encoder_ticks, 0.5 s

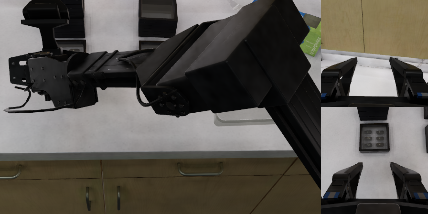R joints 44 52 -11 -60 36 95, 502 33 88, 66 -9 -74, -11 -99 2, 57. L joints 5 -57 66 1 -16 0, 292 313 488, 99 7 10, 7 -100 -2, 65. Camera 1 0 701, 53 -19 -83, -21 -97 9
2551,2638,1917,1364,2459,3129,57,2101,1400,2796,2057,1869,2051,65

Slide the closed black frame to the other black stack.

2557,2633,1926,1362,2459,3130,56,2101,1400,2796,2057,1869,2051,65
